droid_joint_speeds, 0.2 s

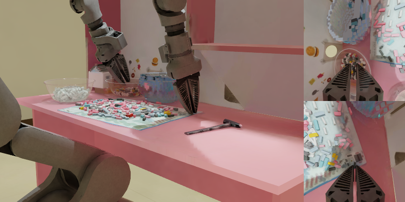R joints 11 -47 -117 -104 47 -60 22, 563 -240 18, 25 -6 -97, 94 -24 26, 6. L joints -5 46 107 -113 -42 64 -9, 614 155 63, 50 -2 -87, -86 -12 -49, 18. Camera -276 -986 258, 66 73 -19, 74 -67 0

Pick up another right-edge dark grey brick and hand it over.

[-0.01, 0.01, 0.01, 0.01, -0.01, 0.00, 0.00, 0.97, -0.21, 0.06, 0.02, -0.22, -0.23, 0.12, 0.08, 0.84]
